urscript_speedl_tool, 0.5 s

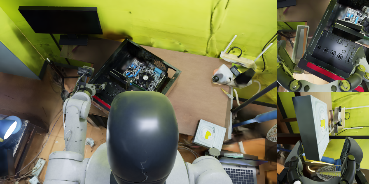R 389 1290 120, -3 20 98, 17 -96 20, 82. L -243 1084 462, 14 59 79, 98 2 -19, 121. Camera 1352, -1 94 34, 100 1 0

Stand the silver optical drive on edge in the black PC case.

speedl(in_tool([-0.006, -0.057, 0.003, -0.20, 0.20, -0.29]), a=5) # right
rq_move(82) # right
speedl(in_tool([0.000, 0.000, 0.000, 0.00, 0.00, 0.00]), a=5) # left
rq_move(0) # left
